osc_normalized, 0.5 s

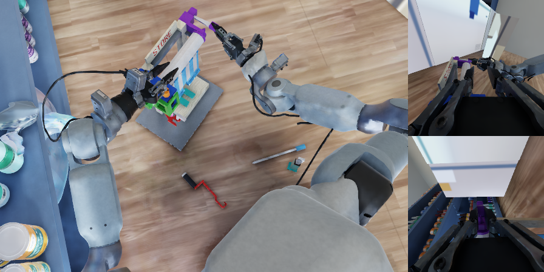R 547 -449 361, 100 -9 2, 2 -3 -100, 14. L 499 -228 475, 3 -97 -22, -98 -8 21, 30. Camera 116 44 1433, 19 -20 -96, -72 -69 0

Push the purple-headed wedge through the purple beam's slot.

[0.019, 0.005, -0.005, 0.000, 0.000, 0.000, 1.00, 0.000, 0.000, 0.000, 0.000, 0.000, 0.000, 0.41]
